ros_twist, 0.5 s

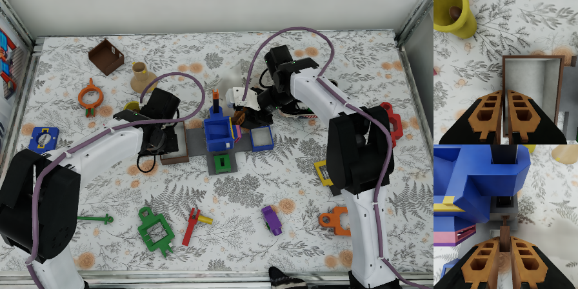R 448 -60 33, -8 67 -74, 99 13 0, 12. L 382 150 27, 32 4 -95, 13 -99 0, 3. Camera 5 -2 845, 42 0 -91, -1 -100 -1

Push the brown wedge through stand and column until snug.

right_twist: {linear: {x: 0.000, y: -0.001, z: -0.007}, angular: {x: -0.03, y: 0.00, z: -0.02}}
right_gripper: {position: 0.025}
left_twist: {linear: {x: -0.002, y: 0.002, z: 0.000}, angular: {x: 0.00, y: 0.01, z: 0.00}}
left_gripper: {position: 0.000}
